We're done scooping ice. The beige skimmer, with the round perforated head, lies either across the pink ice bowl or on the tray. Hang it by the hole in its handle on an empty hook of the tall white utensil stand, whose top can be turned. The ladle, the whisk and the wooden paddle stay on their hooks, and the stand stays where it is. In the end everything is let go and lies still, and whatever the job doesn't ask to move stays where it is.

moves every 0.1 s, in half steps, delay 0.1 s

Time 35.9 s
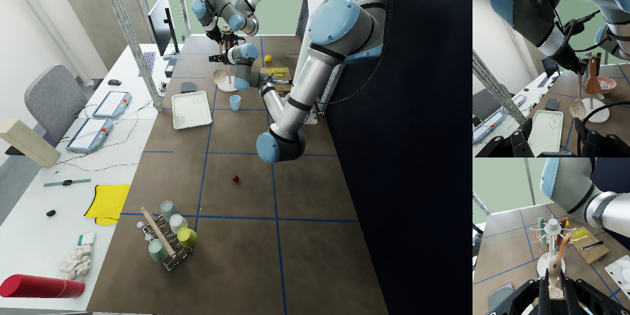C557 R473667582527579555590499457025 L469661519445548569584528547083

R508506525
R508506523
R508506523
R508506521
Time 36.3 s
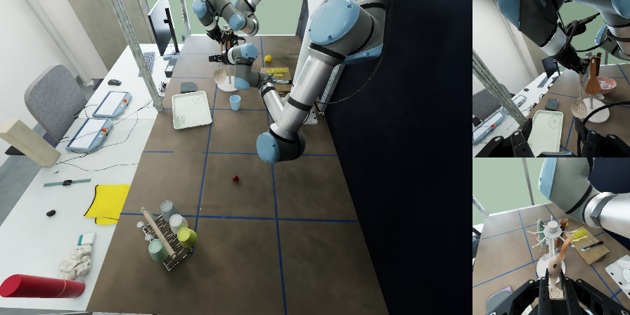C557 R474668585528579554590499456025 L469661519445548569584528547083

R506506520
R505504518
R503504516
R503504516
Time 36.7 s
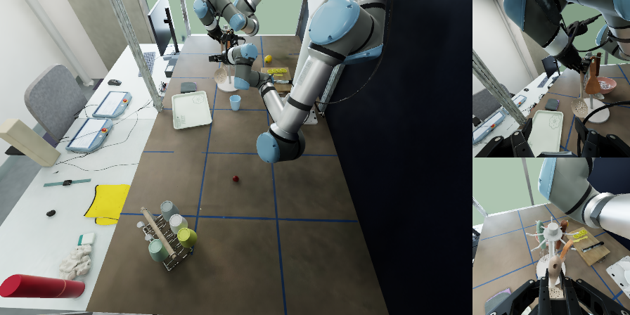C557 R475668586528579554590499456025 L469661519445548569584528547083

R503504516
R503504514
R503504514
R503504512
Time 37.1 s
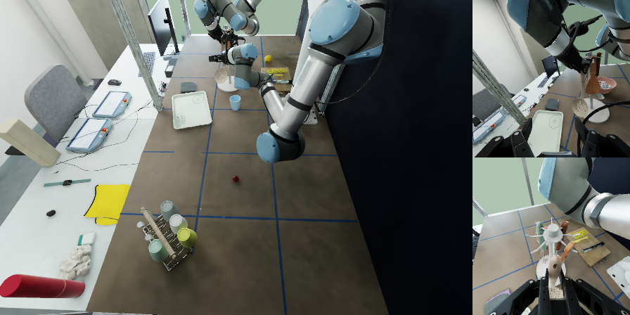C557 R475669587528579554590499456025 L469661519445548569584528547083

R503502512
R503502512
R503502512
R503502512
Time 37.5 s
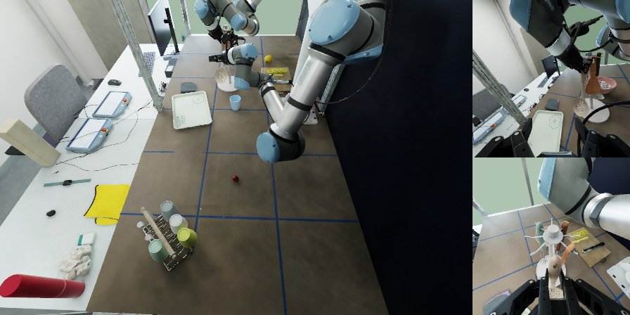C557 R475669588528579554590499456025 L469661519445548569584528547083

R503502512
R503502512
R503502512
R503502512
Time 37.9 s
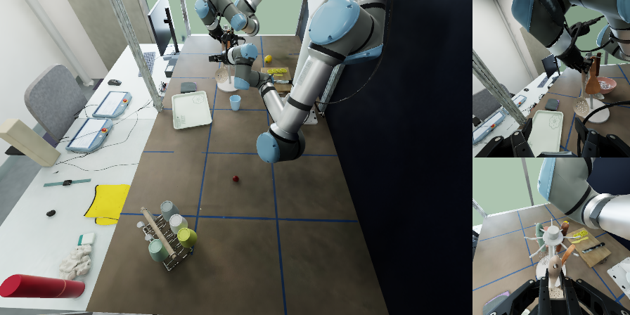C557 R476669589528579554590499456025 L469661519445548569584528547083

R503502512
R501500510
R501500508
R501500508
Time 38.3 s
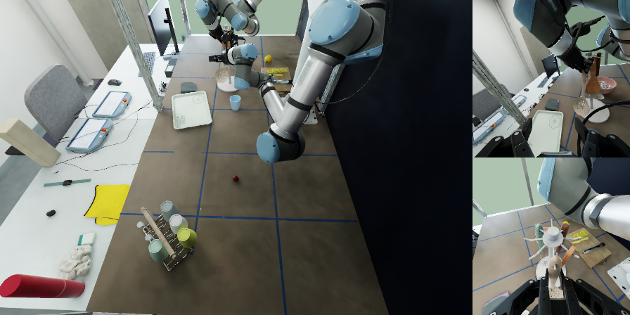C557 R476670590528579554590499456025 L469661519445548569584528547083

R500500506
R500500506
hold
hold
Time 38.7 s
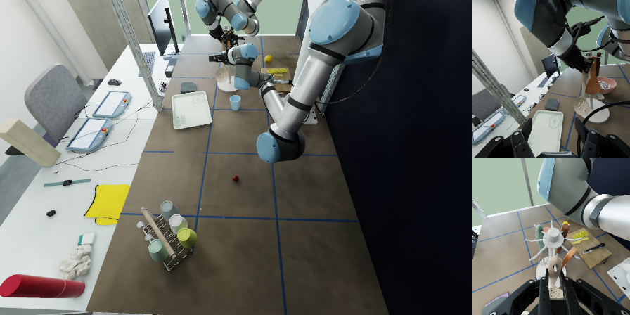C557 R476669590528579554589499455025 L469661519445548569584528547083

hold
hold
hold
hold
R500500498500500500514
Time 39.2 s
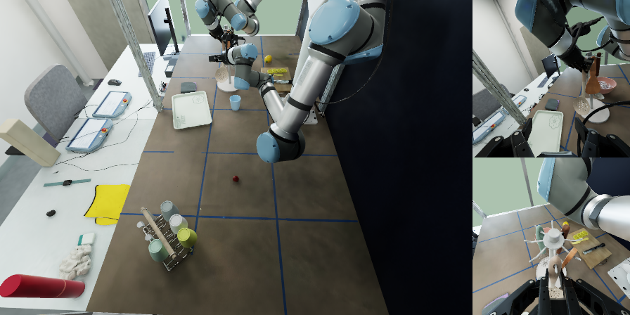C557 R476669591528579555589499455025 L469661519445548569584528547083

R500500498500500500510
R500500498500500500510
R500500498500500500510
R500500498500500500505
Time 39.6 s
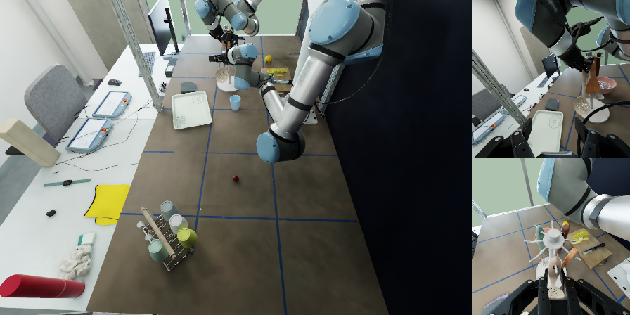C557 R476669591528579555589499455033 L469661519445548569584528547083

hold
hold
hold
hold
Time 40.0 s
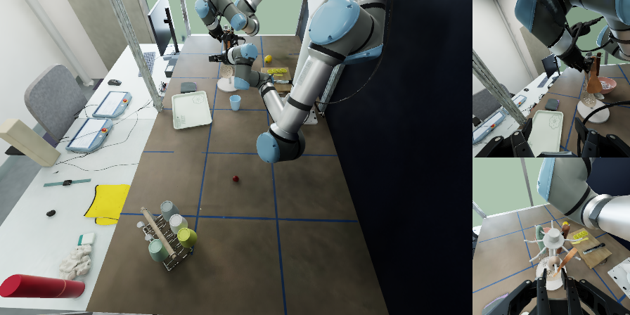C557 R476669591528579555589499455035 L469661519445548569584528547083

hold
hold
hold
R495494492
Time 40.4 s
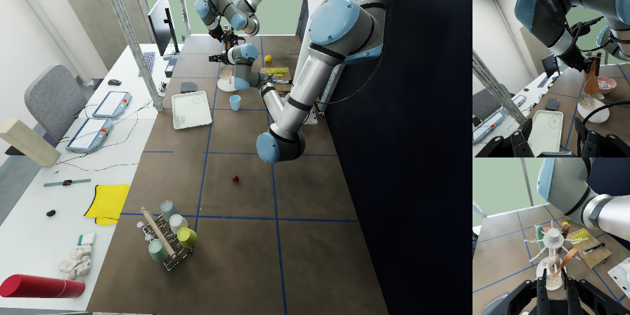C557 R476669591528579555589499455035 L469661519445548569584528547083

R493486483
R483470465
R476454452
R451440462500500500513
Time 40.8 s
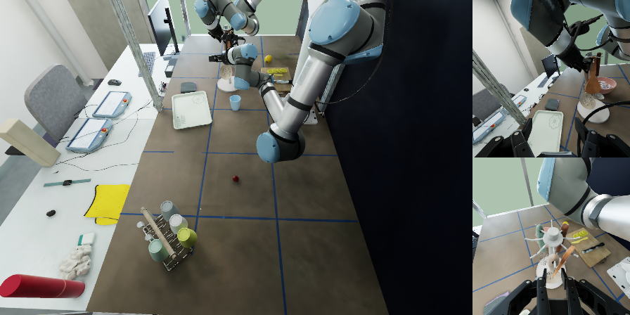C557 R476669589528579554589499455035 L469661519445548569584528547083

R428430476500500500513
R417422511500500500540
R409418539500500500540
R431434541500500500540
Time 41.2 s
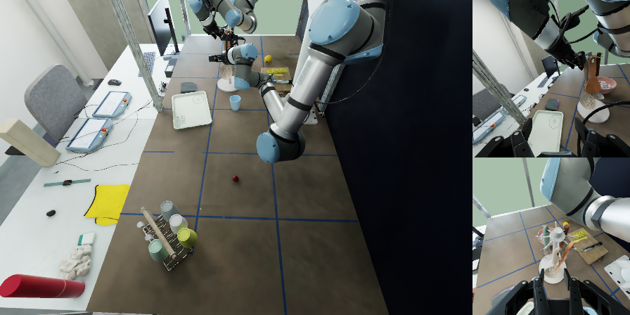C557 R468660585528579554589499455047 L469661519445548569584528547083

R453454536500500500540
R472472522500500500526
R485484513500500500512
R491492509
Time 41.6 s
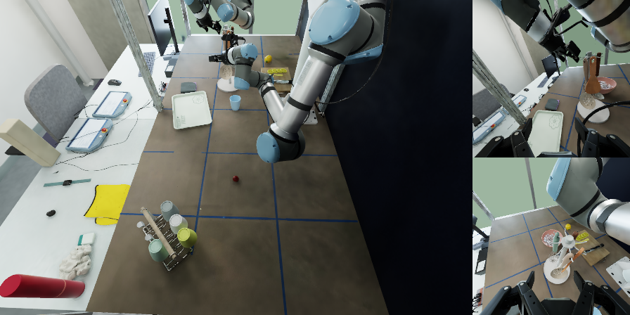C557 R462654589528579554589499455086 L469661519445548569584528547083

R494494504
R496496504
hold
hold
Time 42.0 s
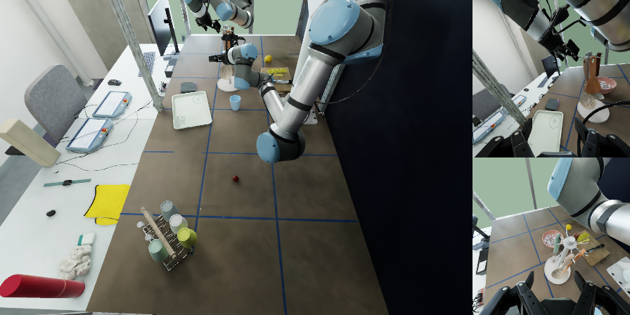C557 R461653590528579554589499455087 L469661519445548569584528547083

hold
hold
hold
hold
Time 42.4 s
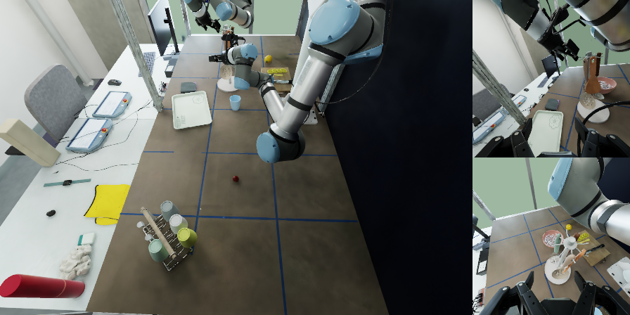C557 R461653590528579554589499455087 L469661519445548569584528547083

hold
hold
hold
hold
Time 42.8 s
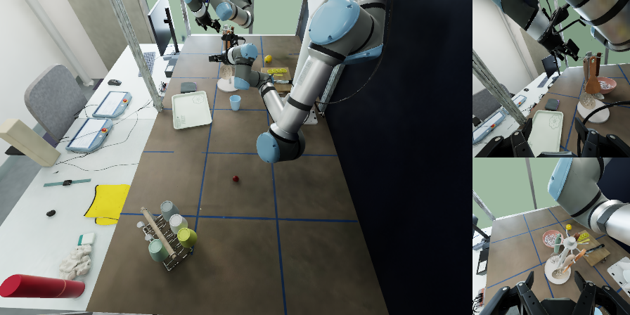C557 R461653590528579554589499455087 L469661519445548569584528547083

hold
hold
hold
hold
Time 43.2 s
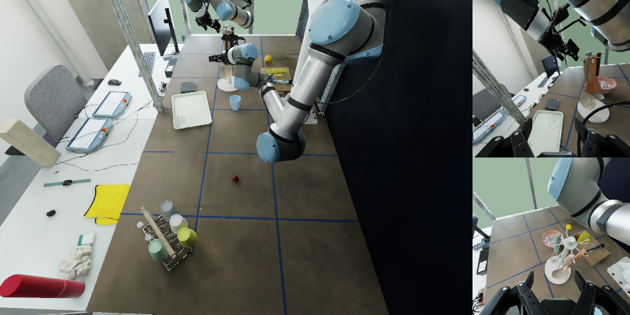C557 R461653590528579554589499455087 L469661519445548569584528547083

done
